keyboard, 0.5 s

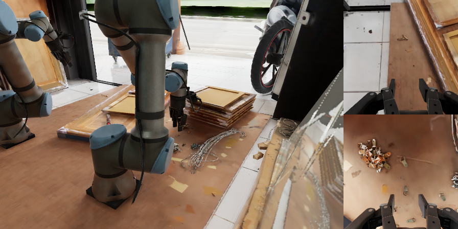R 29 526 1027, 0 100 0, 46 0 -89, 50. L -640 293 1414, 22 90 36, 85 0 -52, 49. Camera 575, 0 41 91, 100 0 0

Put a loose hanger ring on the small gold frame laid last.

R> f23 x26
